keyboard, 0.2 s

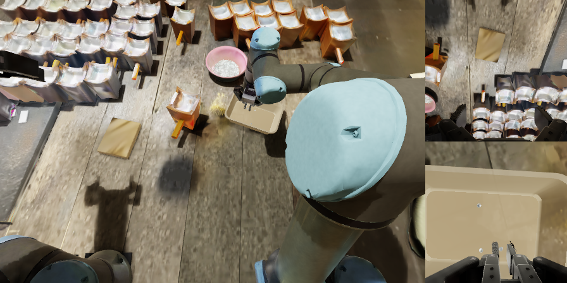R 144 730 496, -1 100 0, -94 -1 33, 14. L -364 335 293, -1 87 49, -100 0 -2, 88. Camera 755, 1 91 42, 100 -1 0

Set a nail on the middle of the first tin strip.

R> f2
